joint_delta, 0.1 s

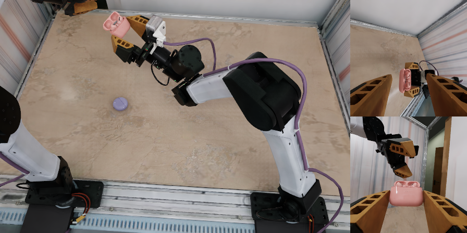R joints 47 130 76 82 -19 5, 360 164 274, 33 84 44, 92 -39 6, 60. L joints 7 94 102 -64 52 -6, 383 215 341, 44 -74 -52, -30 -66 69, 59. Camera -125 8 716, 48 1 -87, 6 -100 2

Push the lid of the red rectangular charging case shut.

R500501501501506501496 L493520490477519519501
